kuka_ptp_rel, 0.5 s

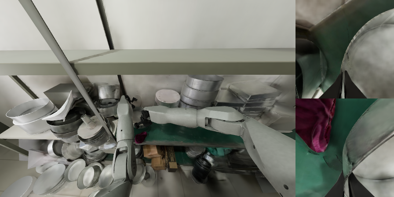R joints -76 -17 102 78 3 -32 58, 626 87 75, 21 8 -97, 83 51 22, 6. L joints 36 -6 13 -70 -88 44 78, 781 240 125, 40 -5 -91, -55 -81 -20, 4. Torso joints -310. Base. Camera 153 62 730, 80 0 -60, -1 -100 -1

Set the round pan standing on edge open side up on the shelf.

R: PTP_REL {A1 0.82, A2 3.81, A3 0.17, A4 -5.37, A5 14.38, A6 1.98, A7 12.92}
R: GRIP(0.0)
L: PTP_REL {A1 -0.27, A2 -1.64, A3 7.25, A4 4.77, A5 12.94, A6 -1.29, A7 -7.80}
L: GRIP(0.0)
